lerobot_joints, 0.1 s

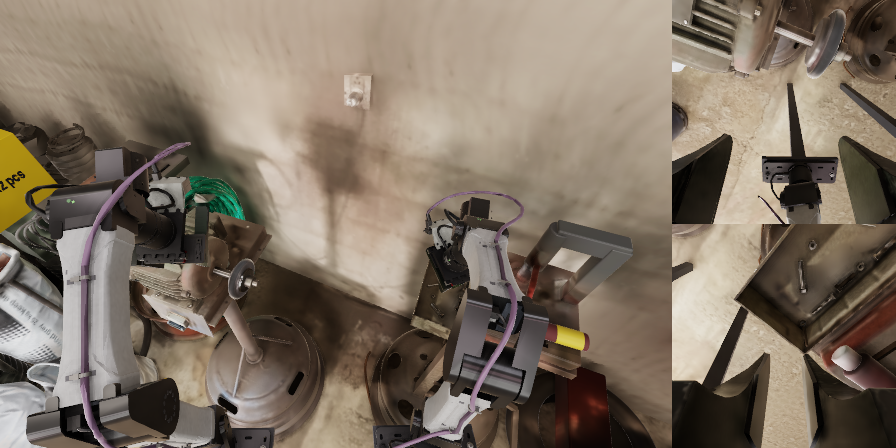R joints -18 96 75 -54 -9 -34, 319 -304 1111, 30 7 -95, 31 -95 2, 26. L joints 12 84 109 -87 6 10, 269 256 1309, 47 -1 -88, 0 -100 1, 87. Camera -92 -43 1823, 65 1 -76, -1 -100 -2
{"right_j1.pos": -17.6, "right_j2.pos": 95.5, "right_j3.pos": 74.9, "right_j4.pos": -54.1, "right_j5.pos": -9.3, "right_j6.pos": -34.4, "right_grip.pos": 30, "left_j1.pos": 11.8, "left_j2.pos": 84.3, "left_j3.pos": 109.1, "left_j4.pos": -87.3, "left_j5.pos": 5.7, "left_j6.pos": 10.2, "left_grip.pos": 100}

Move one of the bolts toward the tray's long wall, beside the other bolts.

{"right_j1.pos": -19.0, "right_j2.pos": 105.4, "right_j3.pos": 70.1, "right_j4.pos": -40.2, "right_j5.pos": -11.1, "right_j6.pos": -44.5, "right_grip.pos": 30, "left_j1.pos": 11.8, "left_j2.pos": 84.3, "left_j3.pos": 109.1, "left_j4.pos": -87.3, "left_j5.pos": 5.7, "left_j6.pos": 10.2, "left_grip.pos": 100}
